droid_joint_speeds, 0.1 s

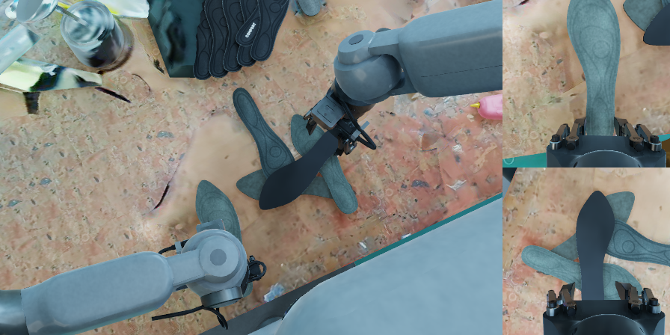R joints 28 32 -101 107 14 -21 -45, 334 -229 75, -6 11 -99, 92 39 -1, 63. L joints 7 -57 80 -117 -134 3 -71, 169 27 54, -4 -8 -100, -14 -99 8, 42. Camera 122 25 1130, 21 -10 -97, -42 -91 0

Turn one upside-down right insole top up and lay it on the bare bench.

[0.01, -0.03, -0.07, 0.11, -0.18, -0.06, 0.10, 0.28, -0.02, -0.06, 0.04, 0.03, -0.07, -0.05, -0.02, 0.75]
